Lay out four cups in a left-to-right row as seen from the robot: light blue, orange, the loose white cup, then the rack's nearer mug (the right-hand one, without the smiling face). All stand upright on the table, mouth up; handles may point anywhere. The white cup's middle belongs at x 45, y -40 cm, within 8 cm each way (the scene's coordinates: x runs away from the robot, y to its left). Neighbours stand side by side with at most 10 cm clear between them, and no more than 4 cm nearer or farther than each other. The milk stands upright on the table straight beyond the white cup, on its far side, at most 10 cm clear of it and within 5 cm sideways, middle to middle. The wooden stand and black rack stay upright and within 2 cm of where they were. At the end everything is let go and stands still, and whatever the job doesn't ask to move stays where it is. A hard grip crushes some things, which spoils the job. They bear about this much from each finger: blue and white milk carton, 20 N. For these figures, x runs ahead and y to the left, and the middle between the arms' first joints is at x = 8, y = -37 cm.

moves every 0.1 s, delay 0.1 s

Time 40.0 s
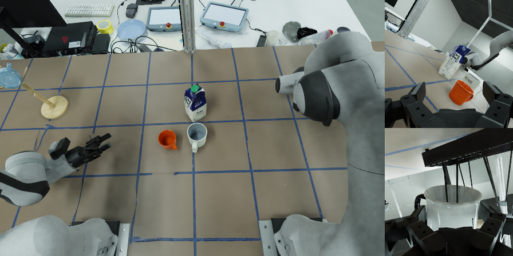C567 R671669378600504506495482598082e579576302 L410667310584499554543440432085e369549271

R493440491 L411452508472499477500
R490432487 L411454509473500478500
R486429482 L411455510473501479500
R485437480 L411457511473502480500
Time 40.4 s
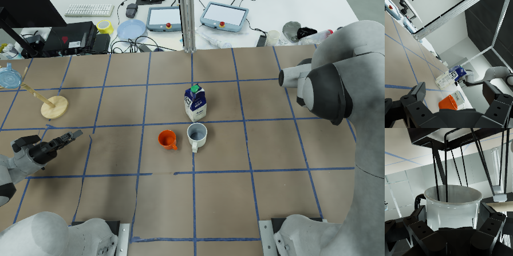C567 R671659380600504507494481598082e579569300 L382655313581495559527415455085e363546263

R486447479 L411458512472502481500
R489462480 L411460514472503481500
R492472482 L411462515472503482500
R495481484 L412466518472503482500
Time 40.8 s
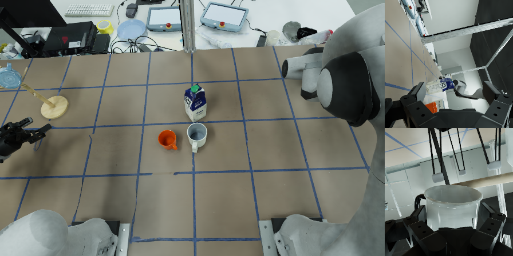C567 R668645379600506507494480598082e578558293 L350642319579496561507401485085e359546258

R496485485498501498490 L412471520472503482500
R497486486498501497490 L416474525473502483500
R496486487498501497490 L419476529475501484500
R496485488 L430478532478500486500
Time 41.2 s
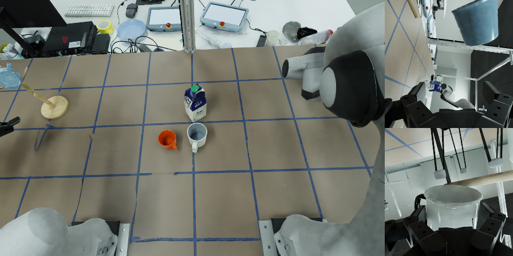C567 R667644378600506507495481598082e578556292 L325633326579502561491402515085e353550258

R496485489 L440480533480500487500e473533502
R496487490 L457483533484500489500
R497490493 L470484533487499491500
R499495495 L483486528491499493500
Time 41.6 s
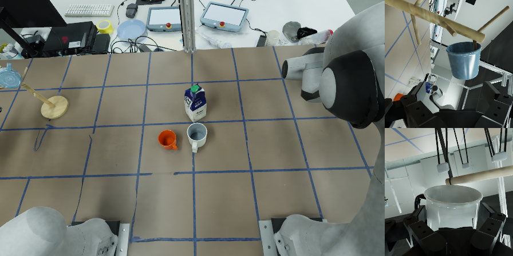C567 R667641376600504506495482598082e577555291 L310629336580506560480409536085e348558260

R500498498 L491488525494498495500
L495490517497497496500
R501502501 L496491511499497497500
R501503502 L495492506499497498500
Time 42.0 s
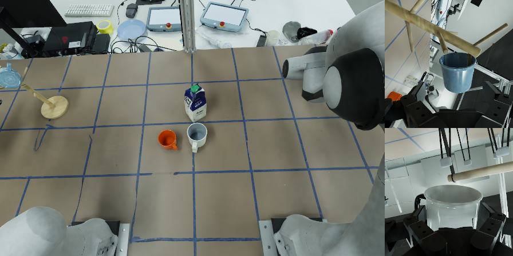C567 R666640375600504506495482598082e577553290 L309627343581507559477412542085e347561262

R501502502 L493491503500497498500
R501502502 L492491502500497498500
R501502502 L492491501500497498500
R501502502 L492491501500497498500
R501502502 L492491501500497498500
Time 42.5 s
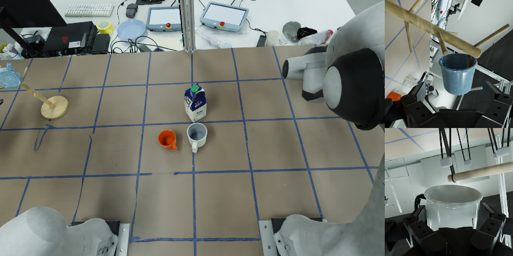C567 R666640375600504506495482598082e577553290 L310628344581507559477412542085e347561262

R501502502 L493492501500497498500
R501502502 L494493500
R501502502 L496494499
R501502502 L498495499
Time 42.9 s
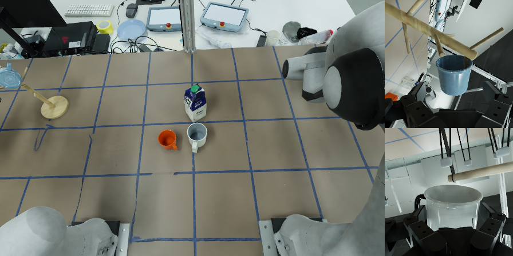C567 R666640375600504506495482598082e577553290 L308626344579506560475413542085e347561262

R501502502 L500496500
R501501503 L502497500
R501500503 L502498500
R500500503 L502498500
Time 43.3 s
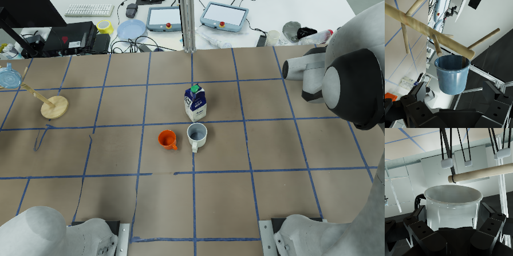C567 R667640375600504506495483598082e577554290 L307626344579505561474413541085e346561261

hold
hold
hold
L501501499
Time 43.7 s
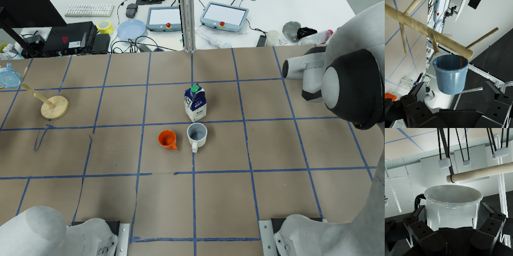C567 R667640375600503506495482598082e577554291 L307625344579505561474413541085e346561261

L502502498
L502502498
L502501498
hold
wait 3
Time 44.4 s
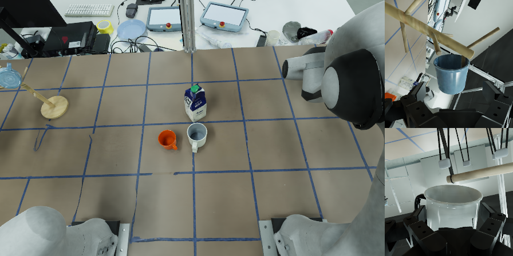C567 R666640375600503506495482598082e577554291 L308625344579505561473413541085e346561261

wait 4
R497499499502500501490 L503502502
R494499499504499501490 L505502505500502501500
R480497497511496501490 L511503510500504501500
R467495495518494501490 L516503515500505500500
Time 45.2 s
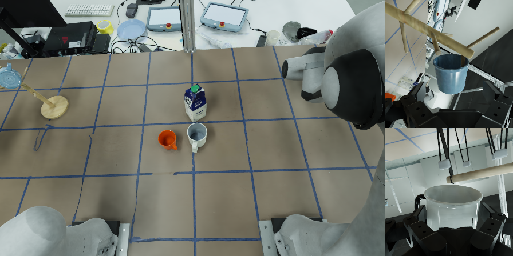C567 R666641376600504506495480598082e577554290 L308625344579505561474413541085e347560261

R447491488527490502490 L522504519500504500500
R431487480533487503490 L525505521500503501500
R419484470537484505490 L525505520
R413483461539483507490 L525503517
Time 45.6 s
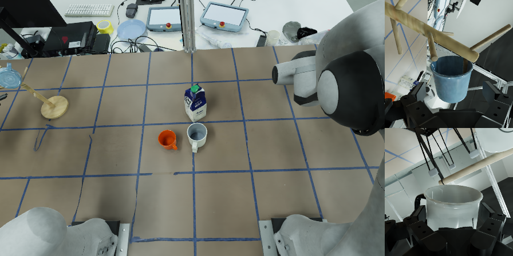C567 R652641376599503517487455588082e573551287 L314626350581505558475413542085e349560263

R412484454539482510490 L521501514
R413486450539481512490 L518499511
R416488446539481515490 L513498508
R418490445539480516490 L510498507
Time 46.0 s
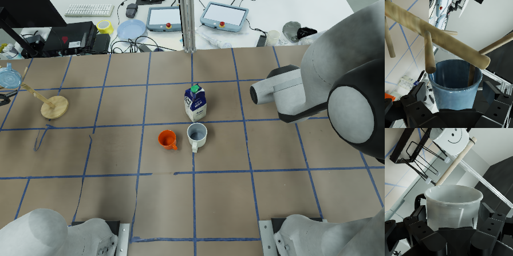C567 R625639368593502536480422559082e567541275 L321627354582506557476413544085e352559265

R420493444538480519490 L506498505
R422495444537479520490 L503499504
R424498444535479522490 L501499503
R427499445534478524490 L500499503
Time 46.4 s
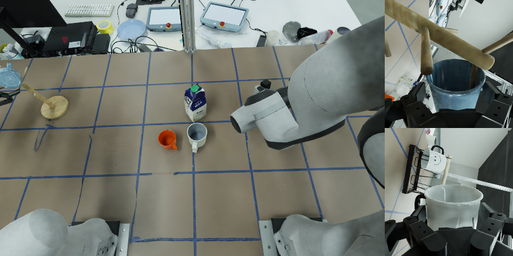C567 R599640354584503554490403520082e564534263 L323627355582507557476414544085e353557265

R430502447532478526490 L500499503
R433504448531478527490 L500498503
R437507451529479529490 L500498504
R440510453527479531490 L500498503
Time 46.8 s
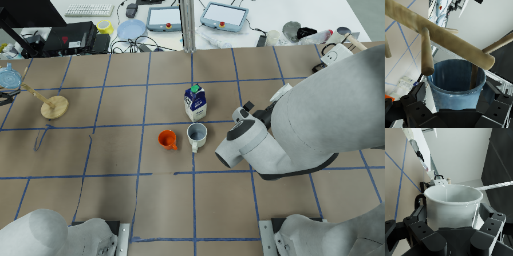C567 R575644340568504573519402489082e560531255 L323627355582506557476413543085e353557265

R444514456525479533490 L500499502
R448516458523479534490
R452521463521480534490 L500499500500500499460
R455526467519480535490 L500498500499500500460
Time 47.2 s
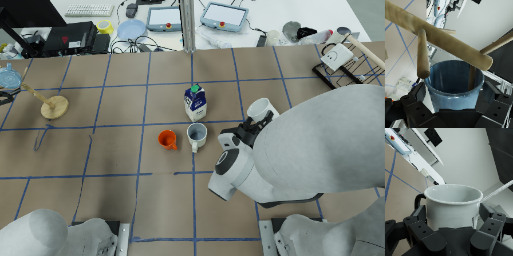C567 R557649329552507585552418475082e556531250 L323627356581505558476413542085e353557266

R459531472516480535490 L500495500499500500461
R462535476515480536490 L501492499499500500475
R469537480512481535490 L504485496499503499475
R473538484510482534490 L508479493499505499475
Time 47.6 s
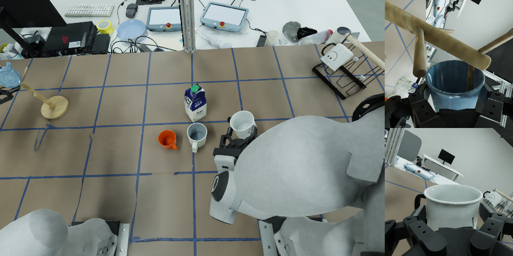C567 R540659319527509596586454480082e547536249 L323626356581505558476412542070e353557265

R479537488507485530490 L518476486499511499490
R483535492505487527490 L527476478498517499490
R489530495504491519490 L532479473497521500490
R494526498504494512490 L532481472496523500490
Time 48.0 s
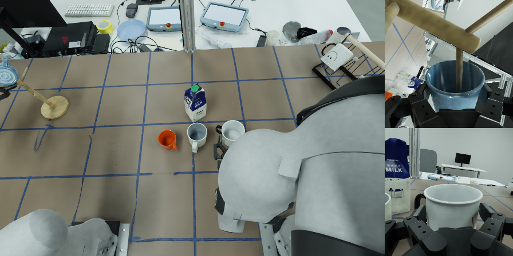C567 R532670315509510599599485492082e538544252 L328619354586504551479412542070e355554264

R498518499503496506490 L526485476497520501490
R500513499503497503490 L520489480497517501490
R501506499503498501490 L511494485497513502490
R502501499503498501490 L506497487497510502490
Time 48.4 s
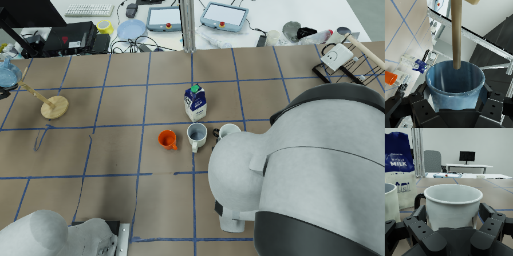C567 R531676315505510599600492495082e533550255 L337614348593503537485412545070e357552264

R502498499503498501490 L501499489498508502490
R503496499503498500490 L499500491498507502490
R504496499 L498501492498506502490
R504497498 L498501492498506502490
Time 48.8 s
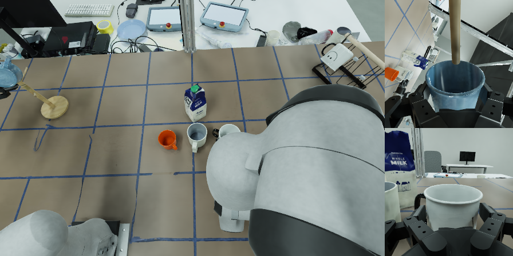C567 R530677315505510599600493496082e532551255 L338613348594503534486412546070e357552265

R504498498 L498502492498505502490
R505499498 L498502492498505502490
R505499499 L497501494498504501490
R504498500 L497501496499503500490
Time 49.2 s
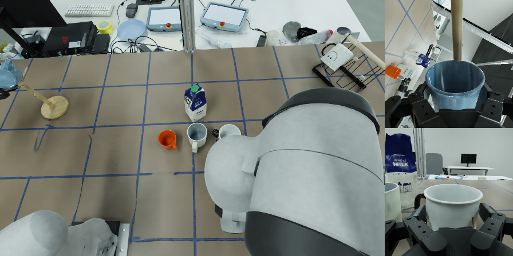C567 R531677315504508600600493497082e531552255 L339613346595505532489412547070e357552265

R502498501 L496502498
R501498501 L496503499
R500498501 L497504500
L498504501
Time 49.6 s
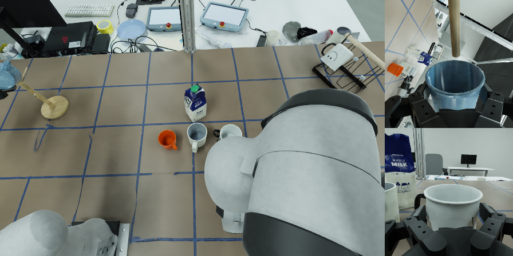C567 R532677315504507600600492497082e531552255 L338613345595506530490412547070e357553265

L499502501
hold
L501498502
L501497501
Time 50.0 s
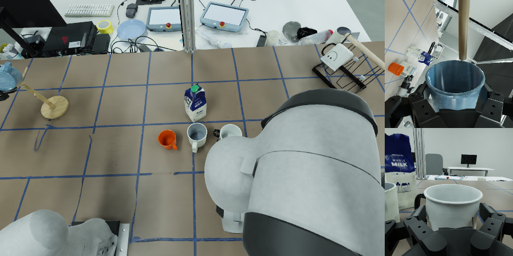C567 R532677315504507600600492497082e531552255 L338614345595505529490413548070e356554265

L501497501
L500498501
L500498500
L500498500
L500498500
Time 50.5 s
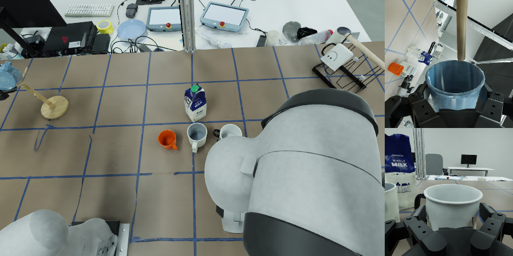C567 R531676315504507600600492497082e531552255 L338614345596505529490413548070e356554265

L500498500
L501498501
L501498501
L501498501
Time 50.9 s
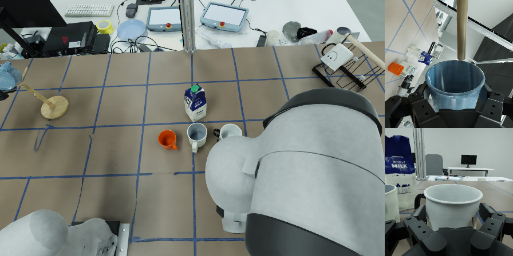C567 R531676315503507600600493497082e531551255 L338614345596505529490413548070e356554265

L501498501
hold
R500506500 L503499499502499501490
R500511500 L506500498504499501490
R500513500 L518505494512498502490
R500516500 L530510490519498503490
R500516500 L547517484528496505490
R500516500 L561522480533495508490
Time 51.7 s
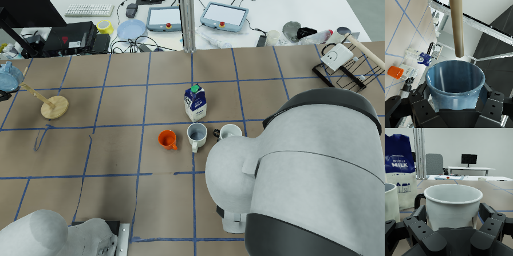C567 R532676315503508600600492497082e531552255 L341614345595503530491408538070e357552264

R499515501 L573525475536494510490
R498513502 L581525471537494512490
R497512502 L585525468538493513490
R497511502 L587525466538493515490
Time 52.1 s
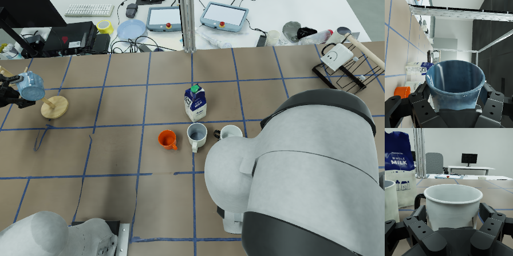C567 R532678314503508600600492498082e531553255 L359622340594498534497400502070e364544262

R498510502500501501514 L587527465537493516490
R500507501 L586528466537492517490
R501503498 L585530468536493519490
R501502493 L584533468536494520490
